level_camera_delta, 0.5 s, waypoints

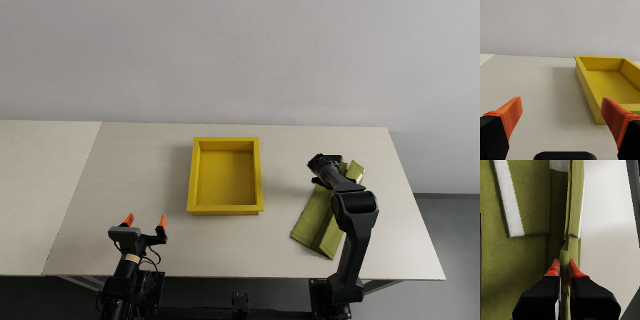R 408 933 507, 60 80 3, 75 -54 -37, 11. L -283 823 330, 8 23 97, 100 -7 -6, 100. Camera 996, 1 83 56, 100 -2 0

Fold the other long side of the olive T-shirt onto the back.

R495501503500501495512 L500500500500500500500
